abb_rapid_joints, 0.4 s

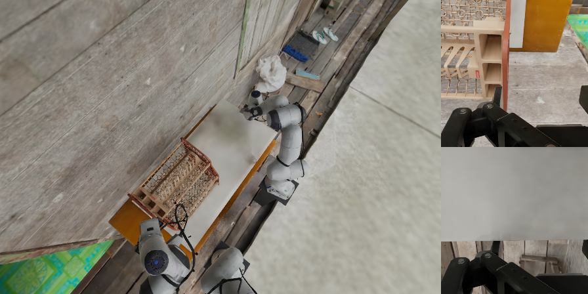R joints -45 35 6 -118 -15 156 61, 465 -709 -11, 2 -7 -100, 100 1 2, 88. L joints -10 -50 9 -127 10 106 -5, 379 377 572, 47 2 -88, -3 100 0, 84. Camera 119 186 1576, 22 -30 -93, -80 -60 0
T_ROB_R: MoveAbsJ [-45.3,34.5,5.8,-118.3,-14.5,155.8,60.8], vmax, fine, tool0;
T_ROB_R: g_MoveTo 88.0;
T_ROB_L: MoveAbsJ [-9.6,-49.9,9.3,-127.2,9.9,106.2,-5.1], vmax, fine, tool0;
T_ROB_L: g_MoveTo 84.2;

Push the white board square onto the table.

T_ROB_R: MoveAbsJ [-39.7,30.6,4.9,-126.0,-15.0,158.5,67.2], vmax, fine, tool0;
T_ROB_R: g_MoveTo 87.8;
T_ROB_L: g_MoveTo 84.7;
